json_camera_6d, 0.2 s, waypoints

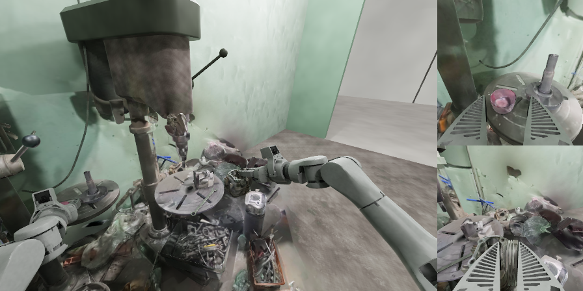R 118 119 794, -48 14 87, 86 -15 50, 34. L -589 231 661, -59 7 81, 77 -26 58, 87. Base. Camera 546, 1 -91 -42
{"right": {"position": [0.118, 0.119, 0.794], "rotation": [-0.197, -0.979, 0.049, 0.855, -0.147, 0.497], "gripper": 0.034}, "left": {"position": [-0.589, 0.231, 0.661], "rotation": [-0.252, -0.962, -0.105, 0.769, -0.265, 0.581], "gripper": 0.087}, "base": [0.000, 0.000, 0.000]}

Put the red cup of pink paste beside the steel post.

{"right": {"position": [0.117, 0.119, 0.794], "rotation": [-0.197, -0.979, 0.049, 0.855, -0.147, 0.497], "gripper": 0.000}, "left": {"position": [-0.583, 0.231, 0.659], "rotation": [-0.248, -0.964, -0.100, 0.780, -0.260, 0.570], "gripper": 0.088}, "base": [0.000, 0.000, 0.000]}
